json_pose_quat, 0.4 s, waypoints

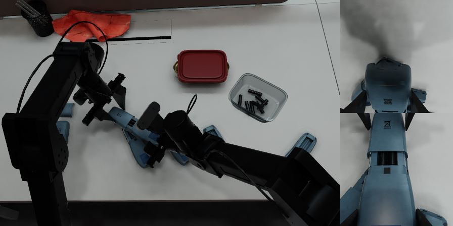R 349 140 50, 40 69 -60, 86 -50 0, 52. L 402 235 67, -17 -30 -94, 87 -50 1, 41. Camera 13 8 882, 43 9 -90, 5 -100 -8
{"right": {"position": [0.349, 0.140, 0.050], "rotation": [0.223, -0.775, -0.446, -0.389], "gripper": 0.052}, "left": {"position": [0.402, 0.235, 0.067], "rotation": [0.090, 0.852, 0.493, -0.150], "gripper": 0.041}}

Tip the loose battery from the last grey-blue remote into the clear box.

{"right": {"position": [0.349, 0.140, 0.051], "gripper": 0.012}, "left": {"position": [0.416, 0.256, 0.096], "rotation": [0.090, 0.835, 0.523, -0.142], "gripper": 0.000}}
